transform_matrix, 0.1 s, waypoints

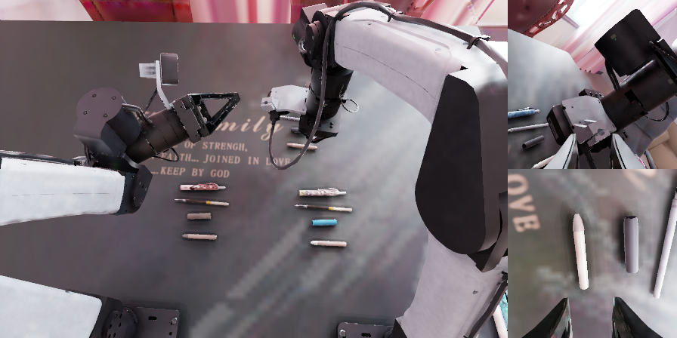R 374 -95 56, 1 0 -100, 99 -12 1, 29. L 356 62 176, 56 -83 -1, -54 -37 75, 23. Camera 59 -11 557, 41 6 -91, 7 -100 -3
right matrix: 0.122 0.993 0.006 0.374 0.993 -0.122 0.003 -0.095 0.004 0.005 -1.000 0.056; gripper: 0.029
left matrix: 0.626 -0.543 0.560 0.356 0.416 -0.375 -0.828 0.062 0.660 0.751 -0.008 0.176; gripper: 0.023

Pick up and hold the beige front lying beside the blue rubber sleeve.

right matrix: 0.113 0.994 -0.007 0.372 0.994 -0.113 -0.002 -0.092 -0.003 -0.007 -1.000 0.053; gripper: 0.028
left matrix: 0.625 -0.544 0.559 0.356 0.415 -0.374 -0.829 0.062 0.661 0.751 -0.008 0.175; gripper: 0.022
